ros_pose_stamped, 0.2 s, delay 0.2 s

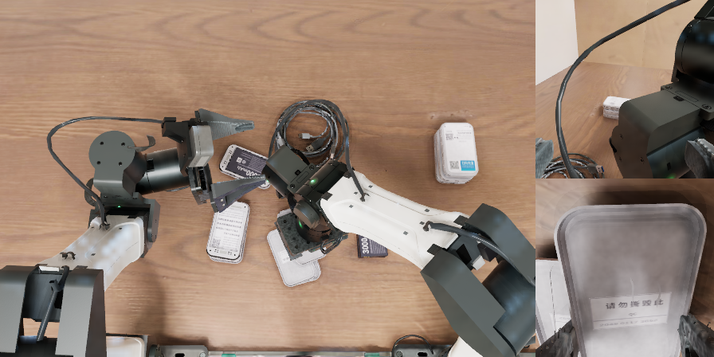R 209 -13 23, -9 9 -99, 38 -92 -12, 59. L 293 74 225, 20 -98 -1, -98 -20 2, 75. Camera 26 38 890, 33 2 -95, 0 -100 -2
right_pose: {position: {x: 0.2090, y: -0.0131, z: 0.0234}, orientation: {x: -0.978, y: -0.198, z: 0.035, w: 0.054}}
right_gripper: {position: 0.0591}
left_pose: {position: {x: 0.2934, y: 0.0743, z: 0.2253}, orientation: {x: 0.554, y: -0.444, z: 0.543, w: 0.449}}
left_gripper: {position: 0.0752}

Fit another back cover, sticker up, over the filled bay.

right_pose: {position: {x: 0.2203, y: -0.0138, z: 0.0388}, orientation: {x: -0.984, y: -0.171, z: -0.003, w: 0.041}}
right_gripper: {position: 0.0543}
left_pose: {position: {x: 0.2932, y: 0.0741, z: 0.2254}, orientation: {x: 0.553, y: -0.444, z: 0.543, w: 0.450}}
left_gripper: {position: 0.0764}
